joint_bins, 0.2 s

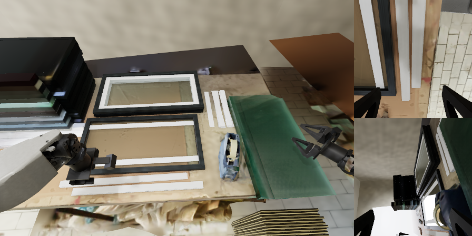R joints 20 -72 12 94 -139 -28 27, 513 -423 221, 74 65 -15, -11 -10 -99, 86. L joints -5 72 -20 -123 -21 40 77, 367 354 190, 0 0 -100, -100 -5 0, 69. Torso joints -75. Base. Head 0 54. Camera 159 60 808, 59 -1 -81, 0 -100 1

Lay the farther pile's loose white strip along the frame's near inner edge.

done
